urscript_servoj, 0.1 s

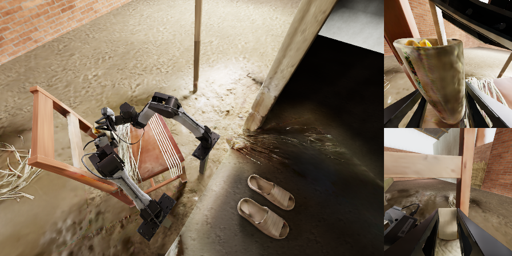R joints 22 133 77 61 -31 0, 528 70 163, 60 80 7, 80 -60 3, 34. L joints -10 138 57 79 23 -2, 522 74 60, 84 -55 -3, -55 -84 5, 63. Camera -194 230 966, 30 -45 -84, -83 -56 1
servoj([0.3802, 2.3212, 1.3406, 1.0625, -0.5480, 0.0069]) # right
rq_move(166) # right
servoj([-0.1759, 2.4044, 0.9926, 1.3736, 0.4015, -0.0278]) # left
rq_move(92) # left

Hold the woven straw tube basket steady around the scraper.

rq_move(189) # right
rq_move(100) # left
